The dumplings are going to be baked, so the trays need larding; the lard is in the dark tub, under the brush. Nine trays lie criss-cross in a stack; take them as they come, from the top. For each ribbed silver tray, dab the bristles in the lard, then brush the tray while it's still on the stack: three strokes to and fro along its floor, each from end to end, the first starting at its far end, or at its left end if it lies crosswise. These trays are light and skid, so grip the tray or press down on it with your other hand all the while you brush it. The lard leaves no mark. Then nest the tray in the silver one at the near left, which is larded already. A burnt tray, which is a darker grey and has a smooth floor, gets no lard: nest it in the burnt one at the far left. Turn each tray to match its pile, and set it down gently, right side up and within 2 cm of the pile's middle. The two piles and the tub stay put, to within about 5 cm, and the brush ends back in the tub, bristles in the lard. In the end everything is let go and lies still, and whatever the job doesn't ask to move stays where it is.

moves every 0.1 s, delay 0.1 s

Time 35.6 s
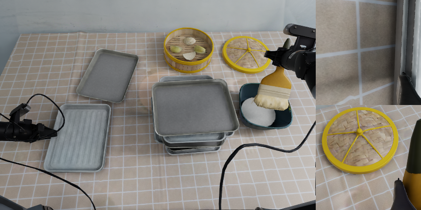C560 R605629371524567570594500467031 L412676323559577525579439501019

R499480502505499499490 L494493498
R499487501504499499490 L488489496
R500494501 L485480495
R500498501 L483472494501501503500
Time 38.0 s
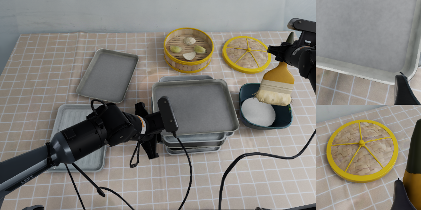C560 R605624371524563573595501468031 L508641310537588531525522406023

L567503504515514503500
L553500504512510501500
L532495505508505498500
L518492506506503497500
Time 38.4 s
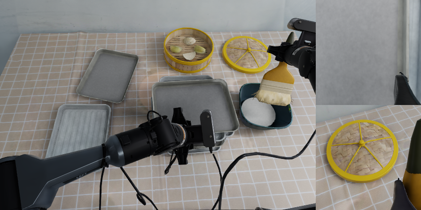C560 R605624371524563573595501468031 L527646310535587535508534406023

L510491506505502497500
L508490505504501497500
L508491505504501497500
L508491505504501497500
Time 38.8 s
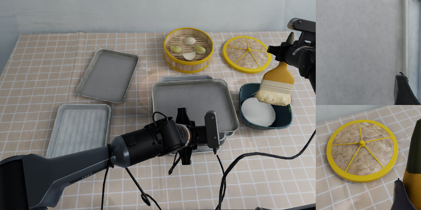C560 R605624371524563573595501468031 L529645310536586536507536407023

L507493504503501497500
L506495502502501497500
L504497501
L502499501
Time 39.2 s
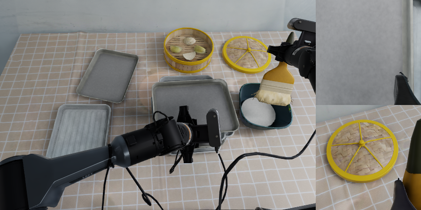C560 R605624371524563573595501468031 L530644311538585538507538408023

hold
hold
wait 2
L503507503
L507515507
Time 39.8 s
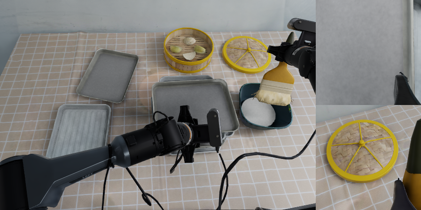C560 R605624371524563573595501468031 L531644311539584538507538408023

L509520510
L510522512
L508517511
L506513511
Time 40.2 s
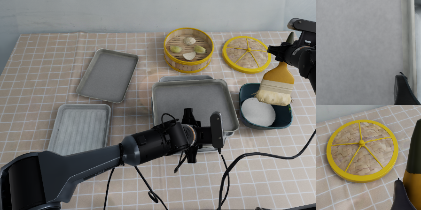C560 R605624371524563573595501468031 L534651313538585537506538408023

L503506508
L501501506
L500499505501499499491
L499499504501499500491
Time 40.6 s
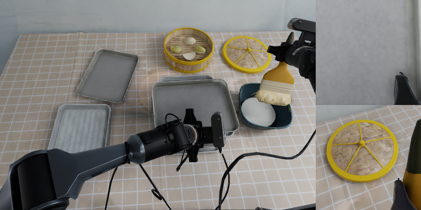C560 R605624371524563573595501468031 L536653314538584537506538408022

L499499504500499500495
L499500503
L499500502
hold
